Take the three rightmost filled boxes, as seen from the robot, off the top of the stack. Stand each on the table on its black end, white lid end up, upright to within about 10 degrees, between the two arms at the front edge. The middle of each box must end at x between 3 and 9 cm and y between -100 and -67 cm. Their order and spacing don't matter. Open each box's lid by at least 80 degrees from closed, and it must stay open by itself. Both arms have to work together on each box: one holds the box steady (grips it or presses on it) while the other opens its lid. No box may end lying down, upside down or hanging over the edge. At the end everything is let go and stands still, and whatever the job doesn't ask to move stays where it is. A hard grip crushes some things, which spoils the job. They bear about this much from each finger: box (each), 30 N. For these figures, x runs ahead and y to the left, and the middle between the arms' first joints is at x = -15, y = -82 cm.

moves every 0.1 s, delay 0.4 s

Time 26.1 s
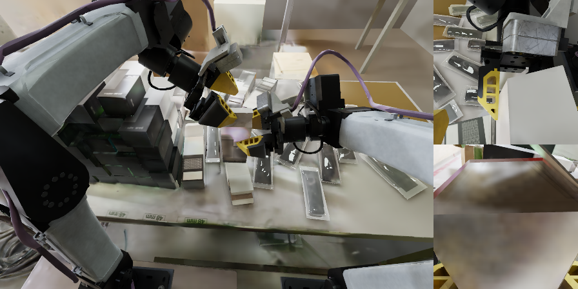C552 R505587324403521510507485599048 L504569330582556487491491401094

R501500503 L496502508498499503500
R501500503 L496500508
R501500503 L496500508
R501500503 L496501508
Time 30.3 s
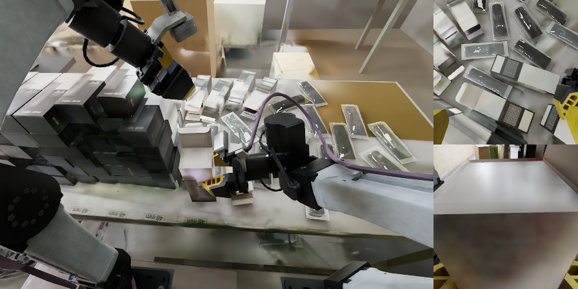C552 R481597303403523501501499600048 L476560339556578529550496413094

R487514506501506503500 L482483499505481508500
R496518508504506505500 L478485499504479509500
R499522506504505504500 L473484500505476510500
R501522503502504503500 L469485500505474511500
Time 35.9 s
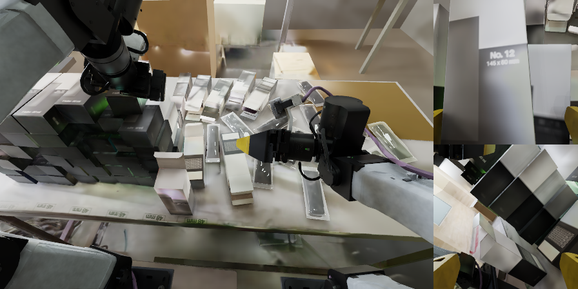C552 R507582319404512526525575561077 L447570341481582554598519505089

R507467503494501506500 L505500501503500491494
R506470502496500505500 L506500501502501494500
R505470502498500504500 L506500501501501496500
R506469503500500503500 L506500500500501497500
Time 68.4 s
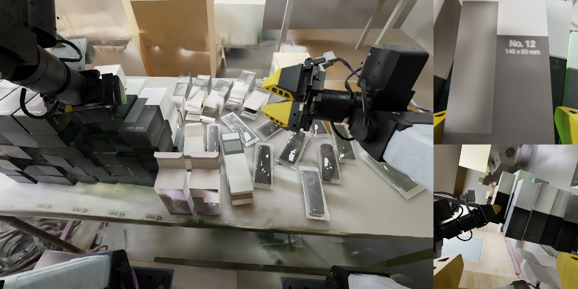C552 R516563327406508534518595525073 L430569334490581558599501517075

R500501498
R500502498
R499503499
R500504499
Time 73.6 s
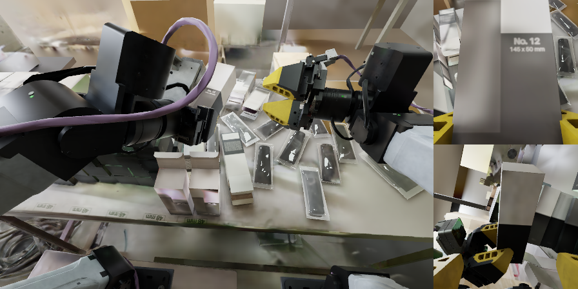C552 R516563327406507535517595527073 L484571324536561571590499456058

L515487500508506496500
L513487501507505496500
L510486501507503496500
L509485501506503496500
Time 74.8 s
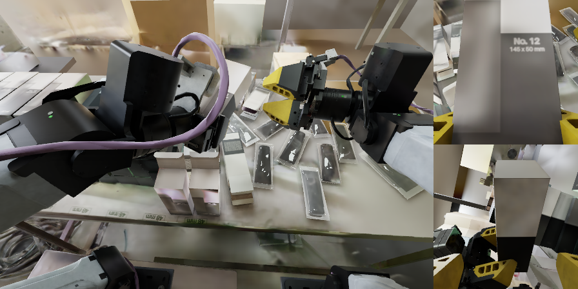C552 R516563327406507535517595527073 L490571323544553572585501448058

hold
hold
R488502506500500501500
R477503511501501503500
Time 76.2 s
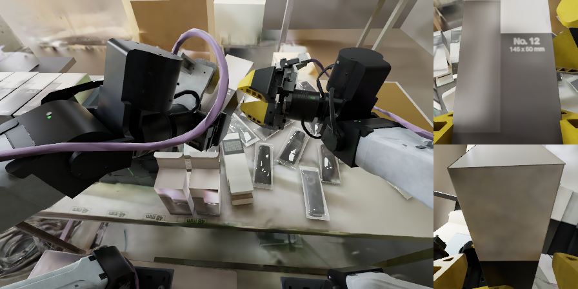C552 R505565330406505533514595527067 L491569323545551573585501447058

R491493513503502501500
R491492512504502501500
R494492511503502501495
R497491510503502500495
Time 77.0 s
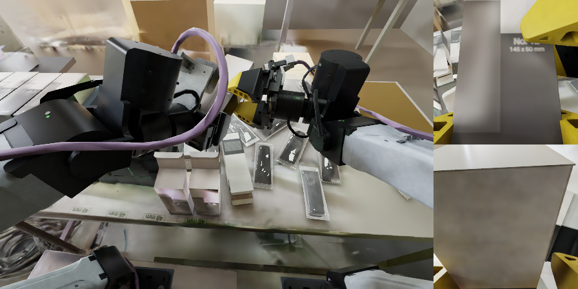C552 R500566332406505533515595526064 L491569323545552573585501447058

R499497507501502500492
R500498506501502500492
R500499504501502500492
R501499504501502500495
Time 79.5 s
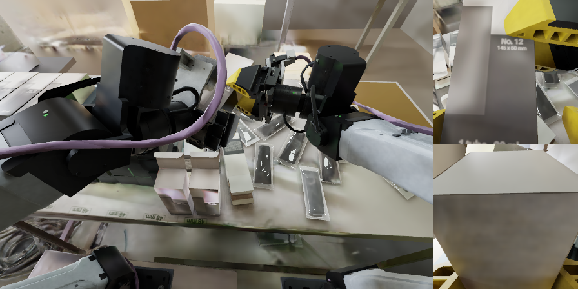C552 R500565336408505539517595527048 L491568323546550573585500447087

R504504497518495494500 L477485478499503502505
R506508499522495493500 L482496486497506504500
R507511500524494492500 L490507494496514506500
R506515501525494491500 L496509499496519506500
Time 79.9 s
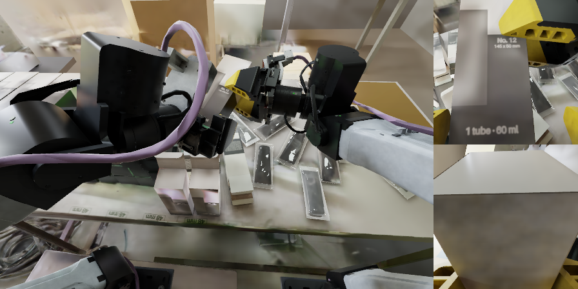C552 R499565334406505534516594530048 L488562315549549572583499444093

R506518501524493491500 L502510501496525505500
R506518500525493491500 L508509500496529504500
R506518499525493491500 L510507498497531503500
R505518499525493491500 L511505496498532502500
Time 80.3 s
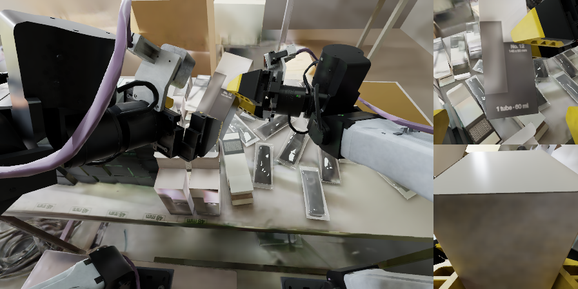C552 R501566333404504529519584551048 L483559313553549569580499440094

R505520497524493491500 L510504495498532501500
R504521497523493491500 L508504494498531500500
R504522496523494490500 L507504494498531500500
R504523496523493490500 L506503493498531500500
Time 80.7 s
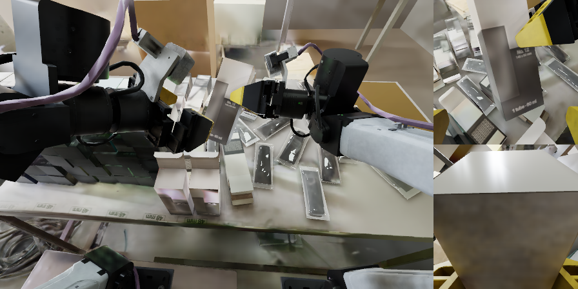C552 R502569332403505523521566573048 L484562317564555553565498424094

R503524494522493490500 L506503493498531500500
R503526493521493491500 L505505492497530499500
R503529491520493491500 L507506490496528499500
R503530490520493491500 L508506490496526499500
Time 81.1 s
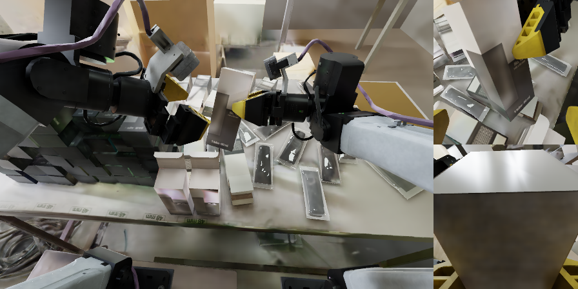C552 R503572331402508518520542588048 L485563320575557534543497410094

R502528490520493491500 L512506489496522498500
R502526490518493492500 L513506489495519498500
R502523491514494493500 L512506488495515498500
R502521492510495495500 L511503489495512498500
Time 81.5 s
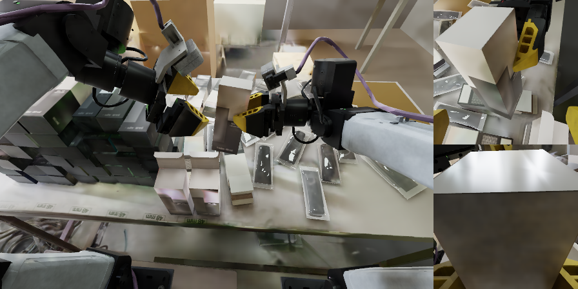C552 R503576329402512515517520597048 L487564322579559515521496402094

R501519493506496496500 L510503490495510498500
R501518494505497496500 L510502491495509498500
R501518495503497496500 L510503492495508498500
R501518495503498496500 L510503492494507498500
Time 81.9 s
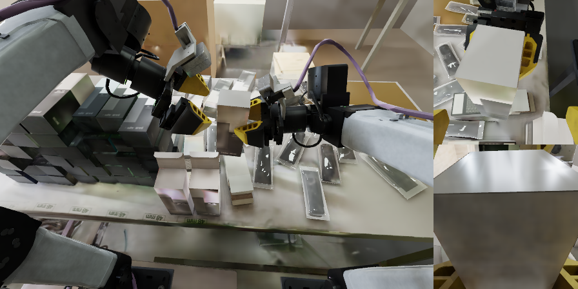C552 R503581326402517512511495599048 L491567324580560502505496400094

R501516496501498497500 L507502492494506498500
R501515497498499497500 L505501492495505498500
R501513497496500498500 L502501492495503497500
R501512498494500499500 L502500491494503497500
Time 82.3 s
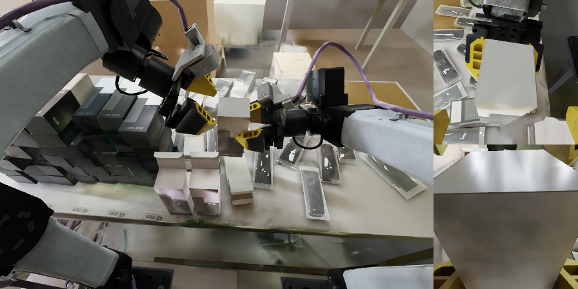C552 R504583325402519510507484598048 L494567324580560496498497400094

R501511498494501499500 L501500491494502498500
R500511498493501499500 L501501491494502498500
R500511499493501499500 L501501493495502498500
R500510498494500499500 L501501495496501499500
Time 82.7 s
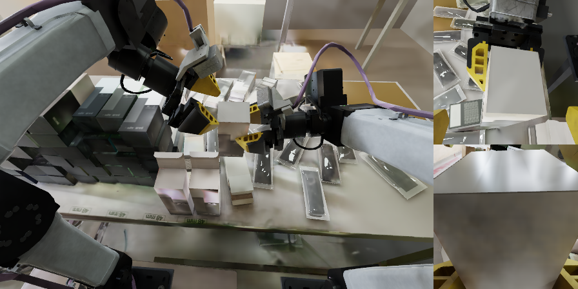C552 R504584324402520510506479598048 L495568324580560495496497400094

R500508498495500500500 L500501497
R500504498
R500501498
hold
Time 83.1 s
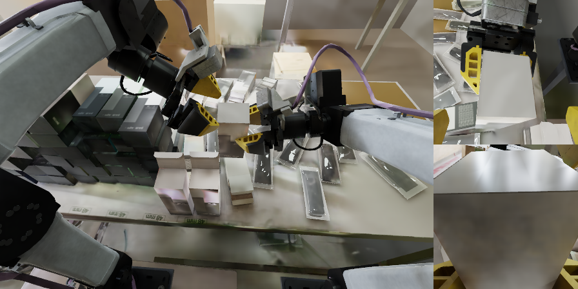C552 R504585324403521510506482598048 L495567322581558491494493400094

hold
hold
hold
hold
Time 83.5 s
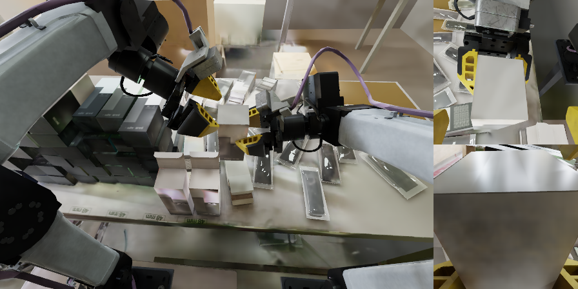C552 R504586324403521509506485599048 L495568322581558490494491401094

hold
L509512505501501499500
L517523509
L521528513500501498500
L520525518
L513513524
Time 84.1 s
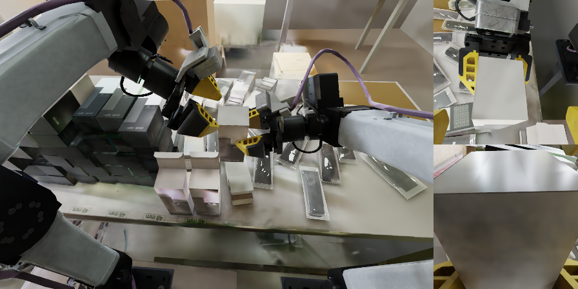C552 R504587324403521509506486599048 L495568322581558490494491401094

L508504526
L505498522
L503494518
L502494513503500498500
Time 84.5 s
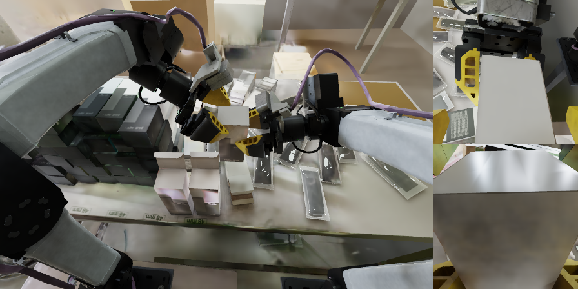C552 R504587324403521509506485599048 L501576325581557488492491401094

R499500498 L501495512504499498500
R499500498 L501494511505499498500
R498500497 L500492511505499498500
R499500498 L500488510505499498500
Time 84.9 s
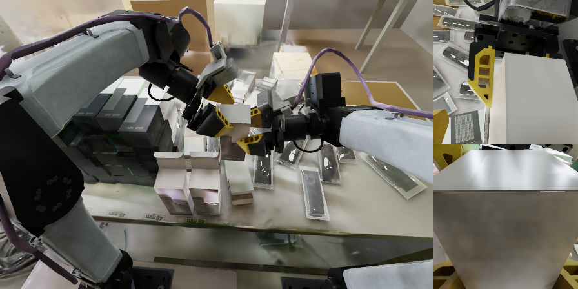C552 R505587325403521511508486599048 L502577328581557485491487401094

R499500498 L500486510505499498500
R499500498 L500486509505499499500
R499499498 L500487509505499499500
R499499499 L499487510504498500500
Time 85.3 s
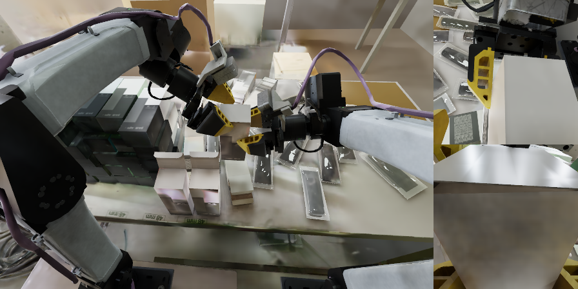C552 R505587325403521511508486599048 L502575328581557485491487401094

R499498499 L499487510503498500500
L499488515
L499490519
R500498501 L498495520
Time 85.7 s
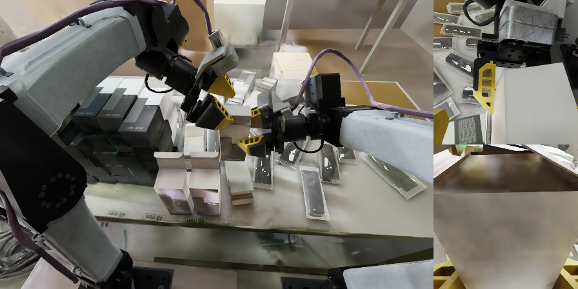C552 R505587324403521510507485599048 L503570328582556486491490401094

L497500518
R501499502 L495502513
R502500503 L496501511
R502500503 L496499511
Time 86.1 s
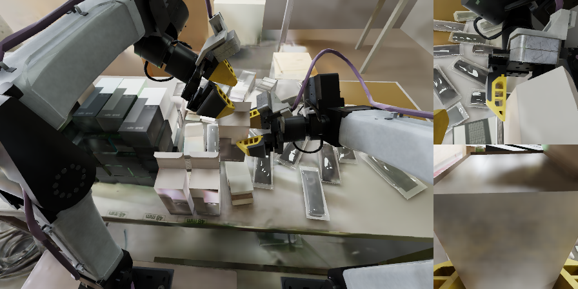C552 R504587324403521509506485599048 L504565333583555488491493401094

R502500503 L496499511
R501500502 L496500509
R501500502 L495502506
L495502504
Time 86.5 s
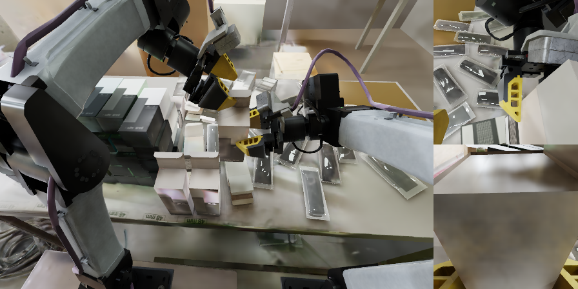C552 R504586324402520509506485599048 L504565337582555488491492401094

L496502503
L496502504
L496502504
L497502503
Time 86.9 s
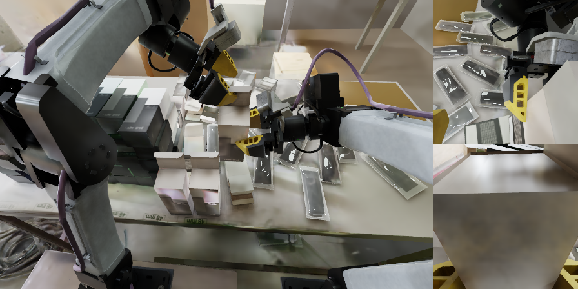C552 R504586324402520509506485599048 L504565338582555488491492401094

L498501503
hold
hold
hold
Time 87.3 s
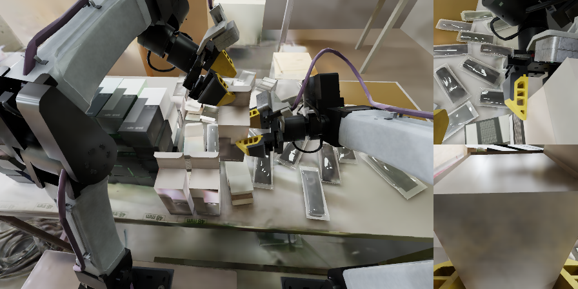C552 R504586324402520509506485599048 L503565339582556489492492401094

hold
hold
L493502496
L486502493
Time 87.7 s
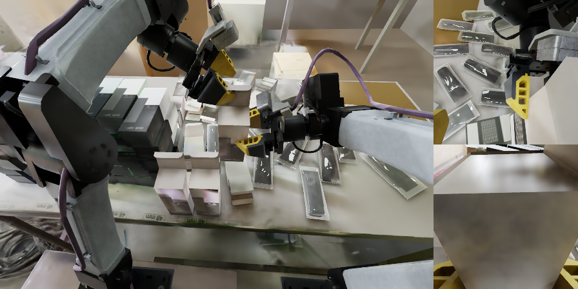C552 R504586324403521509506485599048 L503565339582556489492492401094

L473501491500497501500
L462494489500494501500
L464488487502494501500
R509506490498505501500 L467481486503490502500
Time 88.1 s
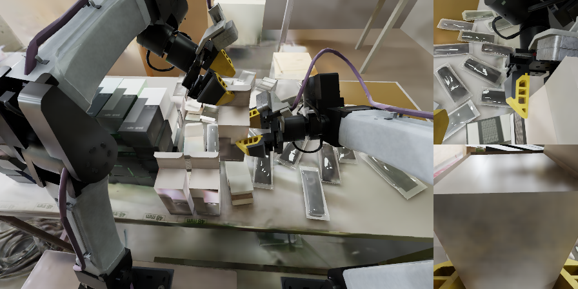C552 R504586324403521509506485599048 L502566339582556489492491401094

R518512481496511502500 L472482484501488503500
R520514478495512502500 L478485485500488503500
R523514480495514502500 L478485489499485503500
R524515482495515502500 L478486491499483503500
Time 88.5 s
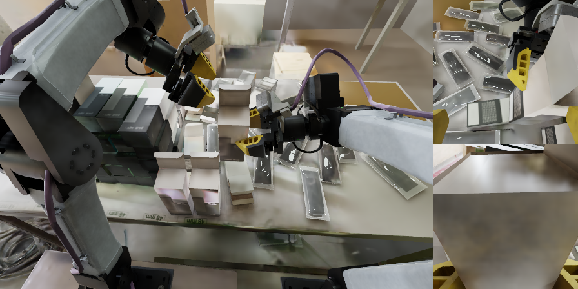C552 R504586324403521510507485599048 L490565339582557495501491400094

R525519480494515502500 L478487493498483503500
R526519479493515503500 L477486493499482503500
R528518480494515503500 L476485493499481503500
R527518480493514503500 L478487493498482503500
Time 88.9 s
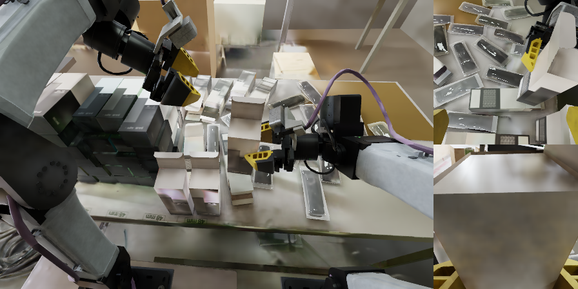C552 R511591315405520522521490597048 L483561335580559506514490402094

R526523480493513503500 L485491495499487502500
R522528480492510504500 L493495497499492501500
R515526483492506504500 L498499499500496501500
R505527487494501504500
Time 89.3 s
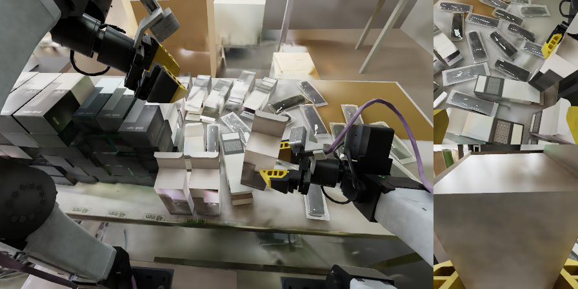C552 R521595308410519539538494592048 L475557334576562519532490406094

R498525490497498503500
R497526492498497503500
R498521495501498502500 L500498498
R499512497503498502500 L501497498
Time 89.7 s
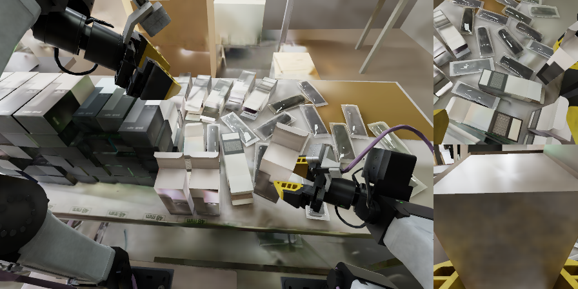C552 R528601305415521548549500587048 L473556333574563522537489408094

R499510497503498502500 L501497498
R499509497502498502500
R498510497502498502500
R498509496501498502500
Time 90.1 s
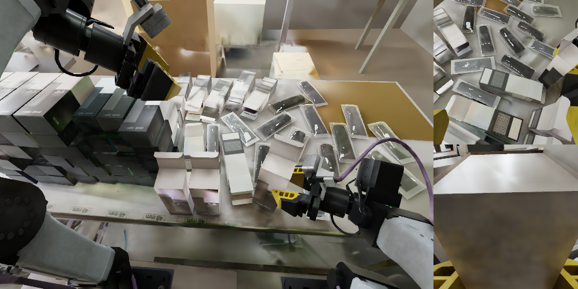C552 R527609303414522547549503587048 L473556333574563524539489408094

R498509496501498502500
R498509496501498502500
R498510495501498503500
R498508495501498503500
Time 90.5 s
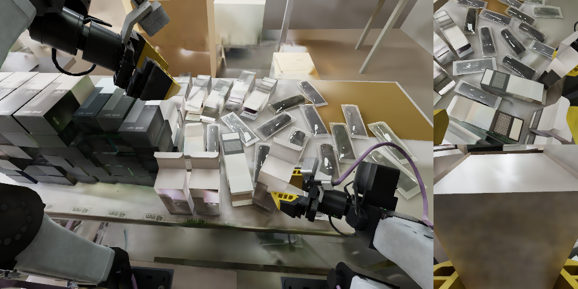C552 R528611304415521547549502587048 L473555333574563524539490408094

R498504495501498502500
R498502495
R498502495
R498502495
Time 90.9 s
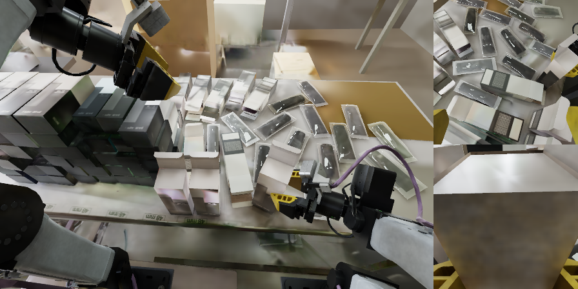C552 R528613304414521547549502587048 L473555333574563524539490408094

R498502495
R498502495
R498502496
R499502497
R500502499
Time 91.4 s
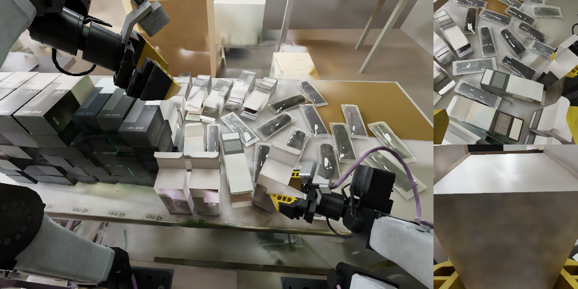C552 R527613304414520547548501588048 L473555333574563524539490408094

hold
hold
hold
hold
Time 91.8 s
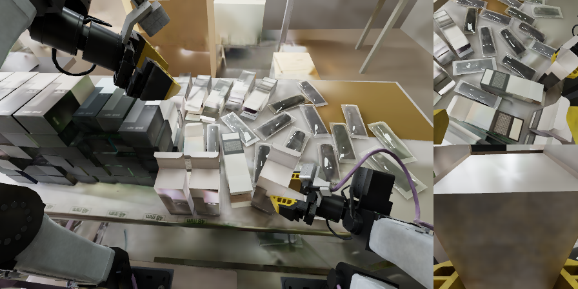C552 R527613303413519546547501588048 L473555333574563524539490408094

R500502500498501500522
R500502500498501500522
R500501500498501500514
hold
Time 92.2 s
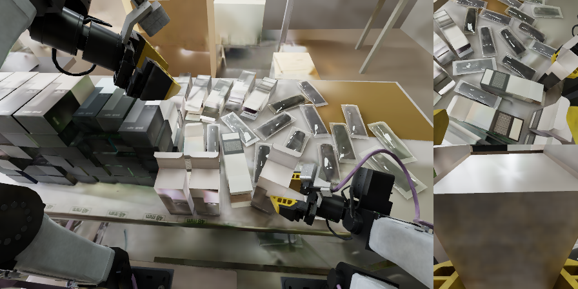C552 R527613303413518546547501588048 L473555333574563524539490408094

hold
hold
R508496497500500499510
R515492493500500499510
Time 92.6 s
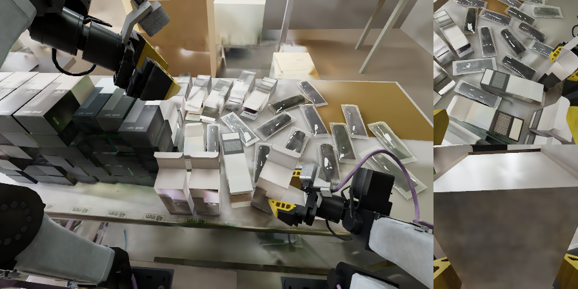C552 R527614303413518546547502588069 L473555333574563524539490408094

R522486490501500499506
R521482483
R509486479501496502500
R506482477500498500500
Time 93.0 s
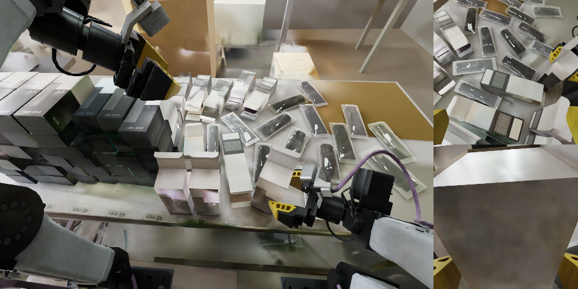C552 R530614303414521547549503587078 L473555333574563524539490408094

R508477479499502497500
R509477482496506492500
R509479485492509489500
R508481488489511487500
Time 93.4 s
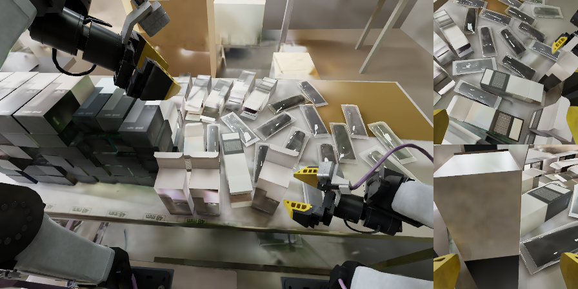C552 R537611301415522548550503587078 L473555333574563524539490408094

R511484490485513488500
R509491493485511494500
R506497496487507500500
R502501497490504503500
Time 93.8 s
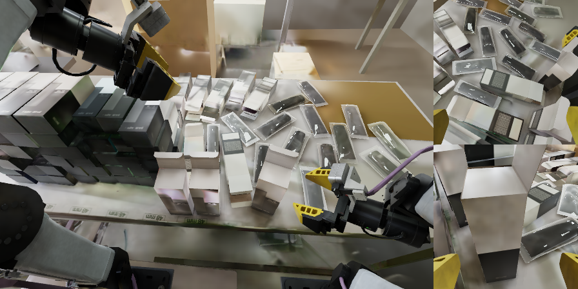C552 R540605297424533556557494582078 L473555333574563524539490408094

R501500498493502503500
R501498499496502502500
R501497499497501501500
R501496500
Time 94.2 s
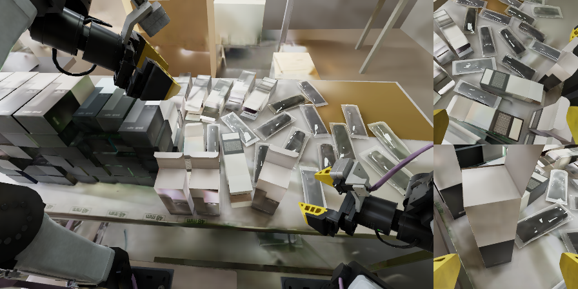C552 R542603296431543558563497577078 L473555333574563524539490408094

R501497500
hold
hold
hold
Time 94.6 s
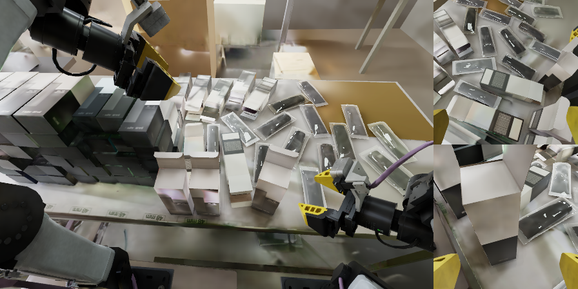C552 R542603295431544557564501577078 L473555333574563524539490408094

hold
hold
hold
hold
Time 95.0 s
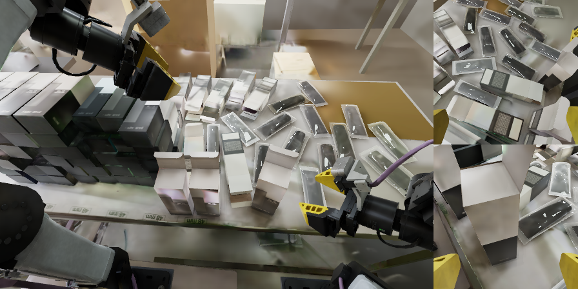C552 R542602295431544557564502576078 L473555333574563524539490408094

hold
hold
hold
hold
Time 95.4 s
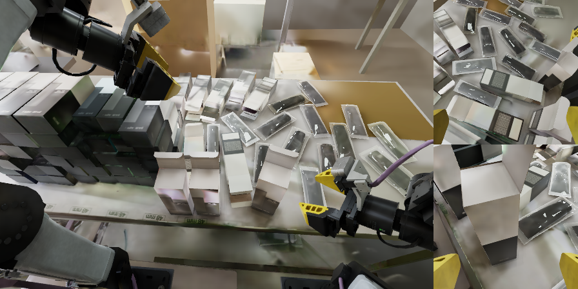C552 R542602295431544557564502576078 L473555333574563524539490408094

hold
hold
hold
hold
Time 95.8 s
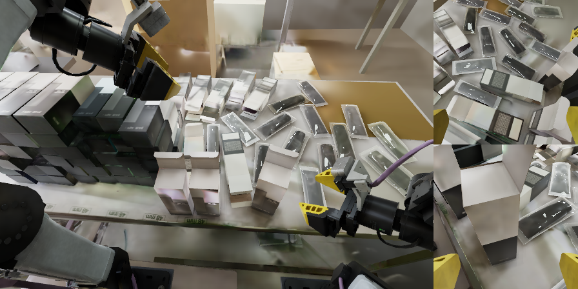C552 R542602295431544557564501577078 L473555333574563524539490408094

done
